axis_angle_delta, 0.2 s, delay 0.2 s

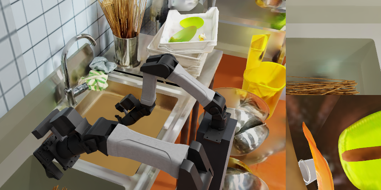R 437 -172 105, 57 51 -64, -47 -44 -76, 2. L 338 311 497, 76 1 -65, 2 -100 0, 72. Camera -166 816 1287, 33 -71 -62, -91 -42 0

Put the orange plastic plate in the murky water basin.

right position: -1.2 1.2 -1.8; rotation: 0.24 0.16 0.96 3.9; gripper: 0.0
left position: 0.0 0.0 0.0; rotation: -0.06 0.97 0.21 0.1; gripper: 7.3
